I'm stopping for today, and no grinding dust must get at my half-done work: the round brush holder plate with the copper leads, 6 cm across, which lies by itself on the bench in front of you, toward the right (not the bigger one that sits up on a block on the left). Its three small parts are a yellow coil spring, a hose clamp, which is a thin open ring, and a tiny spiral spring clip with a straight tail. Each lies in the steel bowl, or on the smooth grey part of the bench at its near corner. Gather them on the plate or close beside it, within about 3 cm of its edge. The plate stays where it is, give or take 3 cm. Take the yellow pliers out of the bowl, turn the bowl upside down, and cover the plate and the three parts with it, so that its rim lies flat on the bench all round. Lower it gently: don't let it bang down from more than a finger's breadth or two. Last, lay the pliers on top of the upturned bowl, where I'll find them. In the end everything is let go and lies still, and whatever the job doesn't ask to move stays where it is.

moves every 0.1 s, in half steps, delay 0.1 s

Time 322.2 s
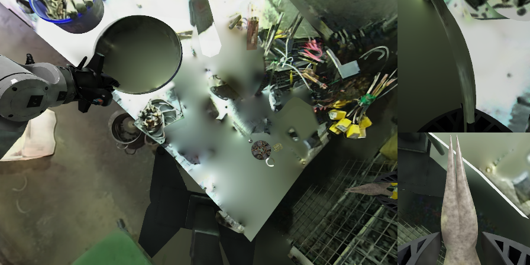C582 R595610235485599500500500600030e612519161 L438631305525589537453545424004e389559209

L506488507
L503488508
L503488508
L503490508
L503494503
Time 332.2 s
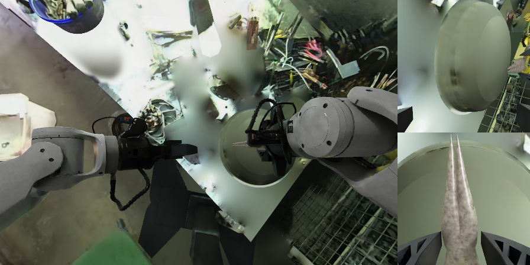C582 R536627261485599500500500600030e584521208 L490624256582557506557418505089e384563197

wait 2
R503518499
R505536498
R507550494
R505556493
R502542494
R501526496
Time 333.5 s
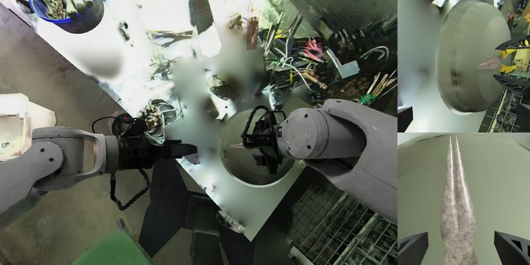C582 R537639261485599500500500600049e584526211 L490624256582558506557418505089e384563197

R503472497
R513438494
R522416489
R542412482
R557422471
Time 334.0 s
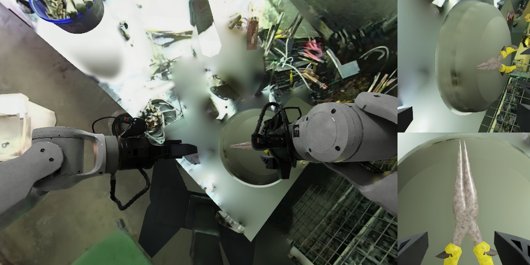C582 R540626259485599500499500600049e586520205 L490624256582558506557418505089e384563197

R549446474
R533466483
R517486490
R506496496
hold
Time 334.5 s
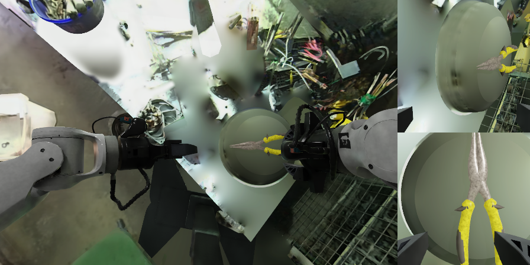C582 R548615255485599500500500600049e592514195 L490624256582558506557418505089e384563197

hold
hold
hold
hold
hold
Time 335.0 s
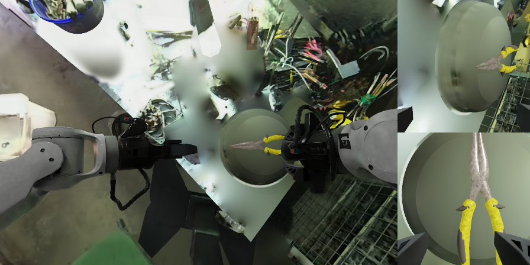C582 R548615255485599500500500600049e592514195 L490624256582558506557418505089e384563197

hold
hold
hold
hold
hold
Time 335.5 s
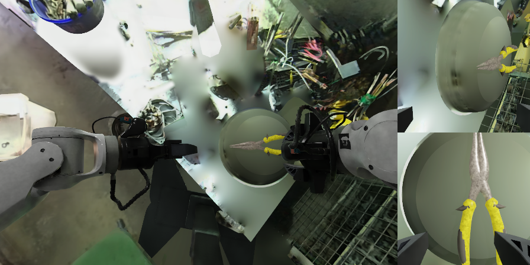C582 R548615255485599500500500600049e592514195 L490624256582558506557418505089e384563197

hold
hold
hold
hold
hold
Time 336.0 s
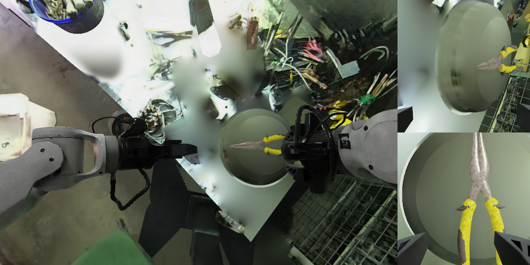C582 R548615255485599500500500600049e592514195 L490624256582558506557418505089e384563197

done
